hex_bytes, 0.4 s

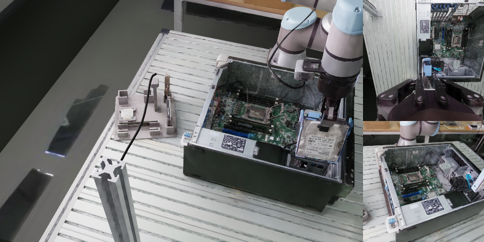R 351 661 558, 11 99 -3, 30 0 95, 25. Camera 998, 1 76 65, 100 -1 0

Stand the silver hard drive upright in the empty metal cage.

8197F78BF800800800FFE
